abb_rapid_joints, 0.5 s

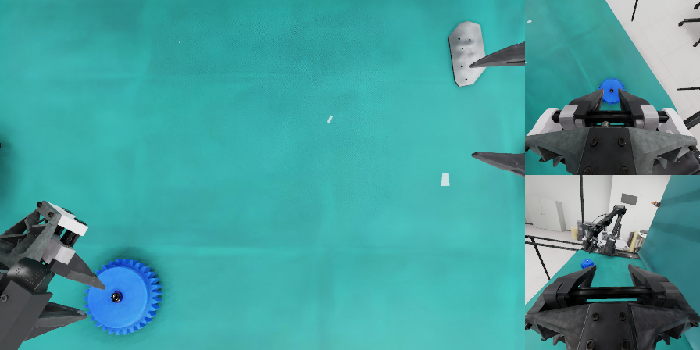R joints 0 -55 68 3 -13 -13, 0 -182 298, 0 100 -3, 98 1 18, 70. L joints -32 -24 54 5 23 -4, -162 198 137, -29 -53 -80, -86 50 -3, 30. Camera -133 2 686, 20 1 -98, 0 -100 -1
T_ROB_R: MoveAbsJ [0.4,-54.6,67.6,2.8,-12.8,-12.6], vmax, fine, tool0;
T_ROB_R: g_MoveTo 70.2;
T_ROB_L: MoveAbsJ [-32.0,-24.3,53.8,4.5,22.9,-4.5], vmax, fine, tool0;
T_ROB_L: g_MoveTo 29.9;

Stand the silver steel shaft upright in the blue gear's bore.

T_ROB_L: MoveAbsJ [-31.9,-24.6,53.3,4.2,23.6,-4.1], vmax, fine, tool0;
T_ROB_L: g_MoveTo 30.3;
